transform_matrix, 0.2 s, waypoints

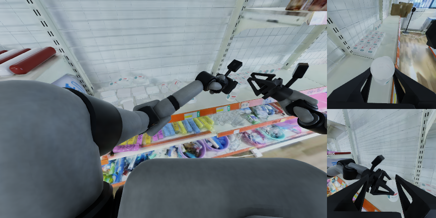R 471 -331 206, 68 70 21, 73 -68 -6, 67. L 544 -306 121, 44 -81 -37, -88 -48 0, 48. Base. Camera 64 62 434, 69 -1 -72, -1 -100 1
right matrix: -0.101 0.727 0.679 0.471 -0.199 -0.684 0.702 -0.331 0.975 -0.064 0.214 0.206; gripper: 0.067
left matrix: 0.177 -0.878 0.444 0.544 -0.328 -0.478 -0.815 -0.306 0.928 -0.001 -0.373 0.121; gripper: 0.048
base: 0.000 0.000 0.000

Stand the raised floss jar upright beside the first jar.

right matrix: -0.019 0.730 0.683 0.473 -0.161 -0.676 0.719 -0.319 0.987 -0.096 0.130 0.228; gripper: 0.068
left matrix: 0.190 -0.868 0.460 0.547 -0.328 -0.497 -0.803 -0.306 0.925 0.002 -0.379 0.095; gripper: 0.030
base: 0.000 0.000 -0.003
